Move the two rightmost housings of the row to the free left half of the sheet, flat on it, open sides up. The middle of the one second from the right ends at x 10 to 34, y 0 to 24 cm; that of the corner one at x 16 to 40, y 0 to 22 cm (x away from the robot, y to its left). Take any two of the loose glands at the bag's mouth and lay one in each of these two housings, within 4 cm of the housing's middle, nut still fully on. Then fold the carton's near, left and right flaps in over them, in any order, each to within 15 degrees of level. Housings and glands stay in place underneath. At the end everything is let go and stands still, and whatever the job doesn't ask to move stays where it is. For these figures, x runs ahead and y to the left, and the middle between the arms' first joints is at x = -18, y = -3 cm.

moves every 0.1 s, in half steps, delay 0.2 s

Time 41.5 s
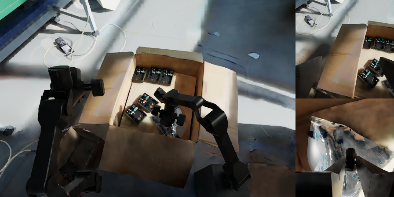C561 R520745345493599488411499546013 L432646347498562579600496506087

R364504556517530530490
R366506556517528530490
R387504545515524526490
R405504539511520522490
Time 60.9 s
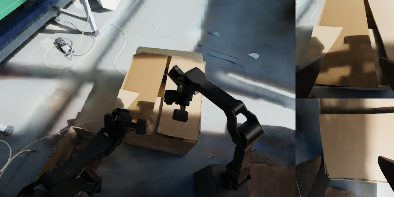C561 R534695339486599492523511597085 L474691330520562575598493479085

hold
hold
hold
hold
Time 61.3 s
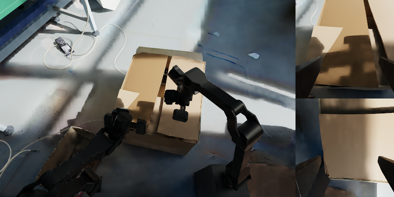C561 R534695339486599492523511597085 L474691330520562575598493479085

hold
hold
hold
hold
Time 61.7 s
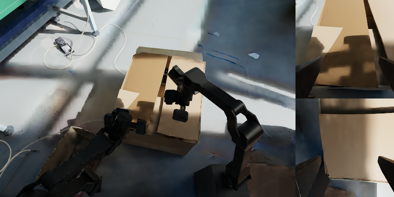C561 R534695339486599492523511597085 L474691330520562576598493479085

done
